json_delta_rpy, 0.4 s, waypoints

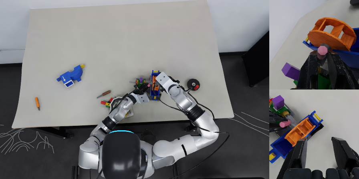R 351 -180 170, 68 22 -69, 60 -71 36, 35. L 355 -104 90, 69 -70 -20, -63 -43 -65, 13. Camera -10 -36 1051, 34 0 -94, -1 -100 -1

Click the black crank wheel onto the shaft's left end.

{"right": {"position": {"x": -1.1, "y": -0.7, "z": -0.1}, "rotation": {"roll": 0.5, "pitch": 0.3, "yaw": 0.1}, "grip": 1.00}, "left": {"position": {"x": 1.4, "y": 1.1, "z": -0.3}, "rotation": {"roll": 0.2, "pitch": 0.7, "yaw": 0.3}, "grip": 0.26}}
